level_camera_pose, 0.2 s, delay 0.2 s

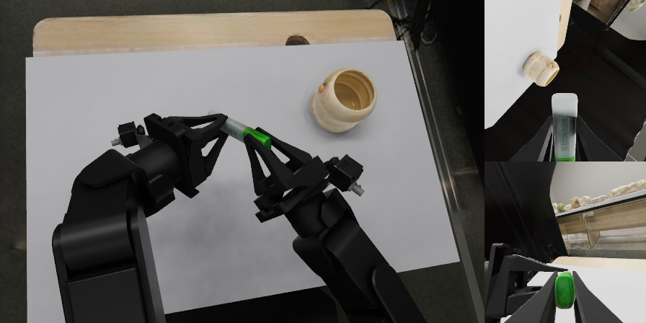R 74 393 119, -61 -6 79, 75 31 59, 15. L 29 427 145, 72 32 61, -18 -77 61, 22. Base. Camera 609, 14 97 22, 99 -14 0
R518598280439494579575531559015 L507607286572532561482423561022 B500500500

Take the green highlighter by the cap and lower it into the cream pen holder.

R518598279439494579575531559000 L507607286572532561482423561056
